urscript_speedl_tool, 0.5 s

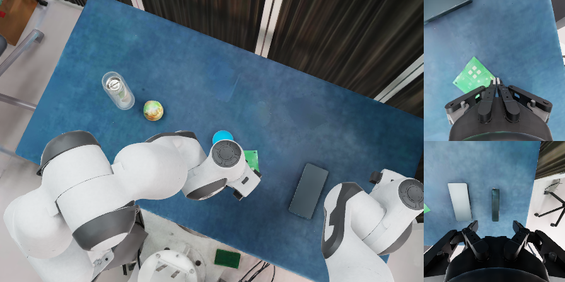R 403 1346 54, -4 100 -9, 92 0 -39, 85. L 47 1446 165, 7 100 -7, -68 0 -73, 1. Camera 1473, -1 98 19, 100 1 0

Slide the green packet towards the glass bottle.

speedl(in_tool([0.000, 0.000, 0.000, 0.00, 0.00, 0.00]), a=5) # right
rq_move(0) # right
speedl(in_tool([0.034, -0.094, -0.010, 0.02, -0.14, 0.00]), a=5) # left
rq_move(254) # left
